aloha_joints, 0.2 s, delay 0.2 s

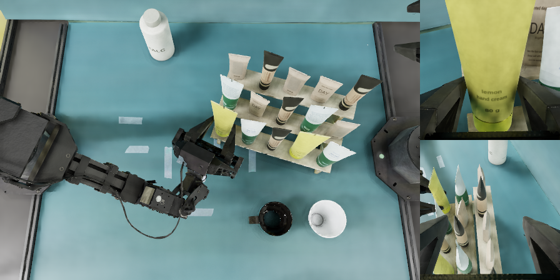R joints -24 -54 27 0 58 0, 90 -254 404, 33 80 -51, 92 -39 0, 62. L joints -20 33 16 90 79 -138, 53 -8 107, 89 -43 -14, -43 -90 0, 42. Camera -173 -2 778, 27 3 -96, 2 -100 -3
[-0.357, 0.580, 0.277, 1.565, 1.381, -2.416, 0.67, -0.418, -0.950, 0.469, 0.003, 1.010, 0.004, 1.00]

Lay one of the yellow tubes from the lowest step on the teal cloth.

[-0.368, 0.559, 0.287, 1.560, 1.386, -2.404, 0.48, -0.418, -0.950, 0.469, 0.003, 1.010, 0.004, 1.00]
